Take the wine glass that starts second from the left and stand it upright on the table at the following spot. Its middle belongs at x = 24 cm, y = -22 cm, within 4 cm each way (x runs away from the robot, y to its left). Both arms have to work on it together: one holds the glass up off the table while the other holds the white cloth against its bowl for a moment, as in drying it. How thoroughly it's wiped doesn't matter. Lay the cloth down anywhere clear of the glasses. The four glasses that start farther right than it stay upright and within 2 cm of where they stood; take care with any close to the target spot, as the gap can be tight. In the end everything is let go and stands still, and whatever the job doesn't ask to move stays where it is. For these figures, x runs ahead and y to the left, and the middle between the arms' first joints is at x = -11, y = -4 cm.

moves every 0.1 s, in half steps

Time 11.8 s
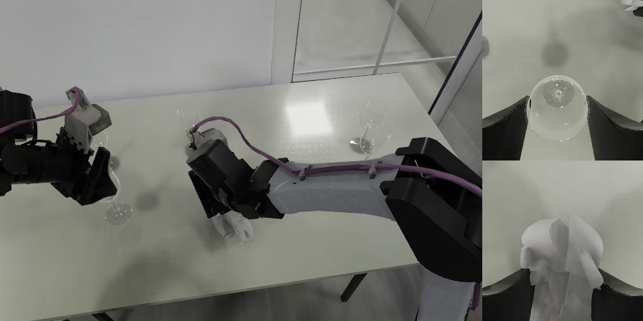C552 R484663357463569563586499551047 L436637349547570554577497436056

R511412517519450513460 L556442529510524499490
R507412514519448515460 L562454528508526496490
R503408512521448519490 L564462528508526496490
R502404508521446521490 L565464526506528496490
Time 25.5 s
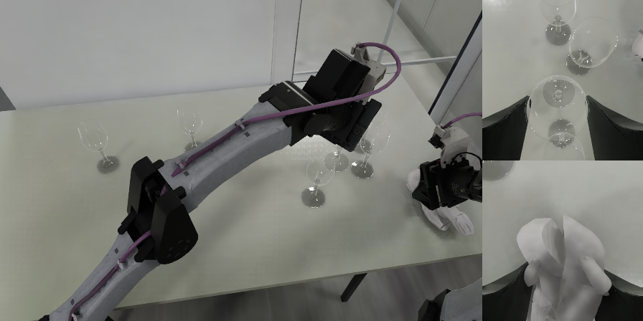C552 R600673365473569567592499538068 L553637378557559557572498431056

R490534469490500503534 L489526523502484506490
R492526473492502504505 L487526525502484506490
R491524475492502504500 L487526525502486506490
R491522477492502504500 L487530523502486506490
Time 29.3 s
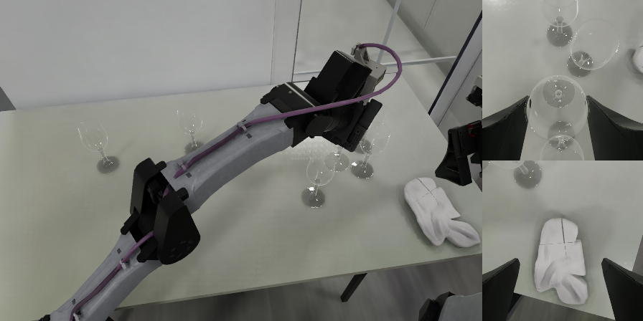C552 R601640358472572563592503538086 L553638378556559558573498432056

R498488494 L485522519502488506490
R498490494 L485524519502488506490
R500494496 L485524519502488506490
L485524519502488506490
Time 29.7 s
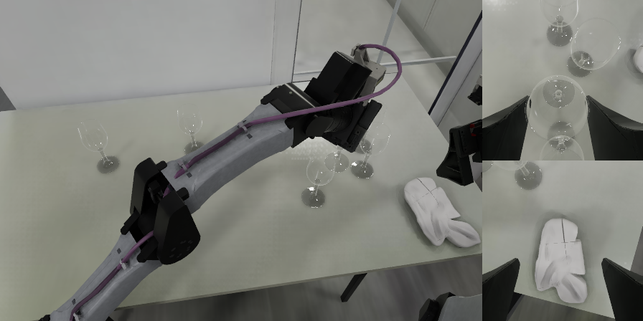C552 R601639358472571565593502538086 L553638378556559558573498432056

L485520519502488506490
L485518519502488506490
L485518519502488506490
L485518519502488506490
L485516519502488504490
L487516519502488504490
L485518519502488506490
L485516519502488504490
L485516519502488504490
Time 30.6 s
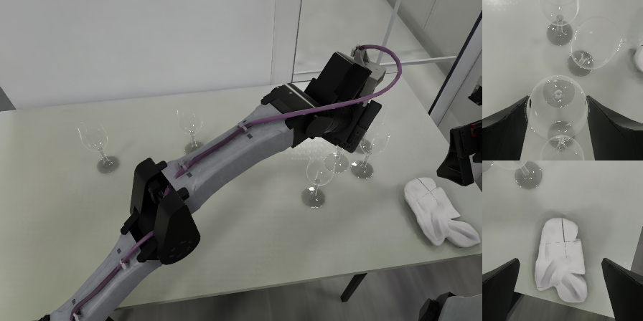C552 R601639358472571565593502538086 L553639378556560558573498432056

L485516519502488506490
L485516519502488506490
L485514519502488504490
L487516521502488504490
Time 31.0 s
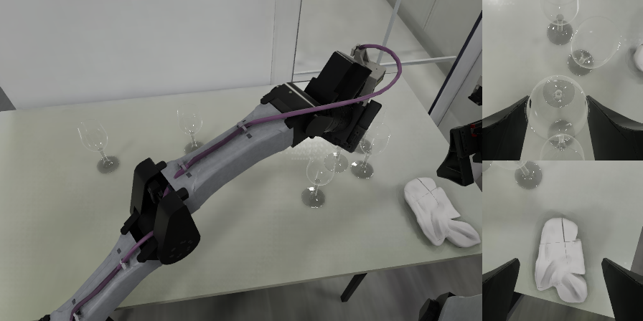C552 R601639358472571565593502538086 L553638378556560558573498432056

L487520521502488504490
L487518521502488504490
L485526519502484506490
L481530519500480506490
L479532519500480508490
L479534517500480508490
L477532515500478508490
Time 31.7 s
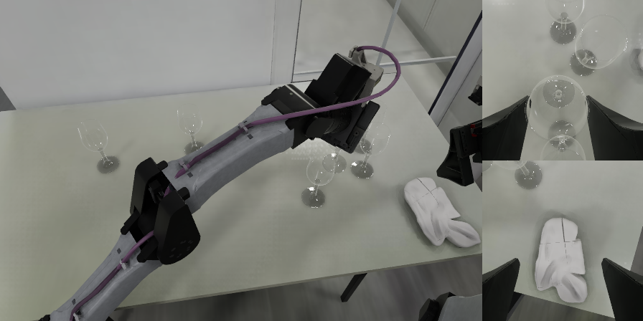C552 R601639358472571565593502538086 L552641379553561559575498434056

L479534513500480508490
L479526513500478506490
L479518513502478504490
L479514513502478504490
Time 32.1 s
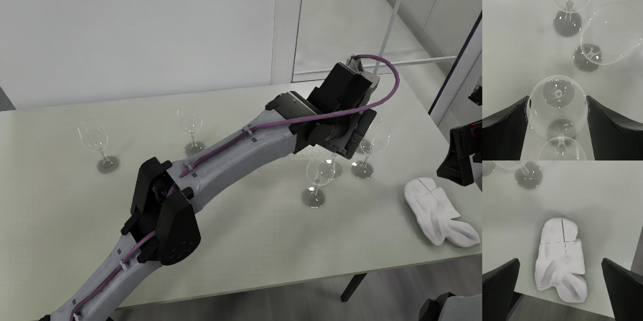C552 R601639358472571565593502538086 L551645378549563560578498438056

L477514513502480506490
L477504513502482504490
L477508513502482504490
L477514513500482506490
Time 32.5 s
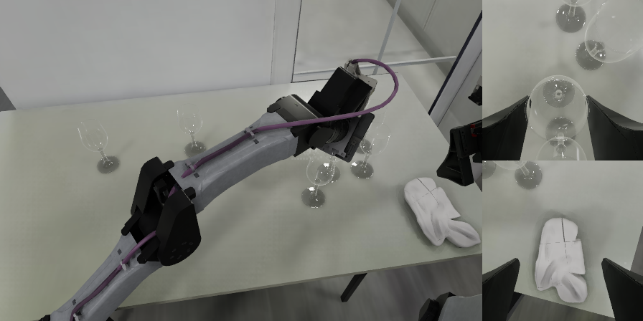C552 R601639358472571565593502538086 L550647378547565560580498440056

L477514513502484506490
L479510513502484506490
L481514513502486506490
L483518513502486506490
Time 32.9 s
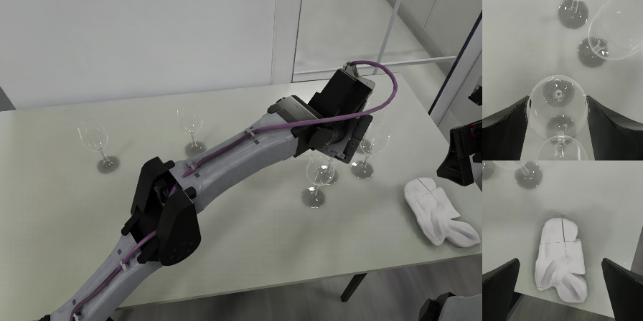C552 R601639358472571565593502538086 L550648378546566560581498441056

L483518513502486506490
L483524513500486506490
L483530513500488508490
L483530513500488508490
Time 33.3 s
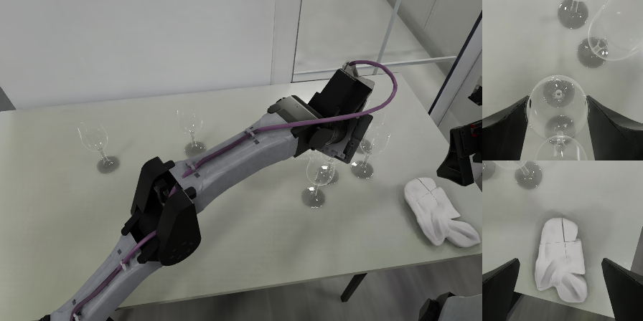C552 R601639358472571565593502538086 L550648378546566560581497441056

L483534513500488508490
L483538515499488510490
L481544513499488510490
L483548515499488510490
L483554513499488510490
L483548515500488508490
L481552513499488510490
